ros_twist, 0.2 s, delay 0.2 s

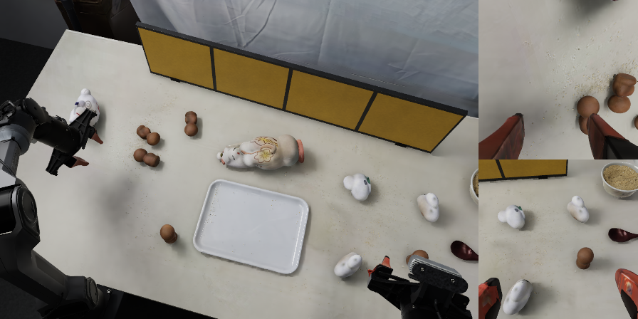R 203 -320 228, 74 -10 -66, -12 -99 2, 99. L 324 413 113, 22 -20 -96, 92 -29 27, 50. Camera -8 -48 985, 42 11 -90, 26 -97 0

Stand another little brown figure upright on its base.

right_twist: {linear: {x: 0.000, y: 0.000, z: 0.000}, angular: {x: 0.00, y: 0.00, z: 0.00}}
right_gripper: {position: 0.100}
left_twist: {linear: {x: 0.045, y: -0.045, z: -0.032}, angular: {x: -0.34, y: 0.08, z: 0.08}}
left_gripper: {position: 0.049}
